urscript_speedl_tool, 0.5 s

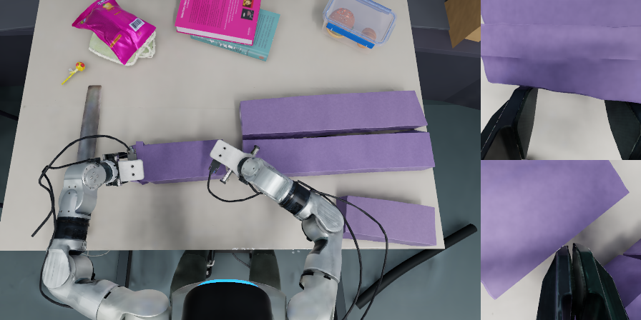R 4 810 199, -40 83 39, 53 -14 84, 0. L -263 819 180, 26 90 35, 8 34 -94, 46. Camera 854, 4 97 24, 100 -4 0

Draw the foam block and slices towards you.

speedl(in_tool([0.006, -0.003, 0.004, 0.00, 0.00, 0.00]), a=5) # right
rq_move(255) # right
speedl(in_tool([0.011, 0.004, 0.002, 0.00, 0.00, 0.00]), a=5) # left
rq_move(109) # left
